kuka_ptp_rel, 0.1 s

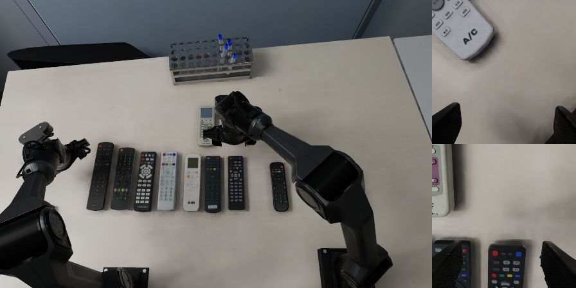R joints 44 123 -97 -3 65 37, 359 -34 77, 10 0 -100, -6 -100 -1, 67. L joints 25 101 -58 10 30 -23, 345 443 66, 28 17 -94, 55 -83 1, 70. Camera 5 12 886, 40 0 -92, -7 -100 -4

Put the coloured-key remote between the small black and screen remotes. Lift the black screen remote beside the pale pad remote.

R: PTP_REL {A1 1.36, A2 2.29, A3 -3.80, A4 -2.56, A5 -0.08, A6 2.53}
R: GRIP(68.2)
L: PTP_REL {A1 1.00, A2 3.68, A3 -6.05, A4 1.10, A5 4.27, A6 -6.09}
L: GRIP(72.0)
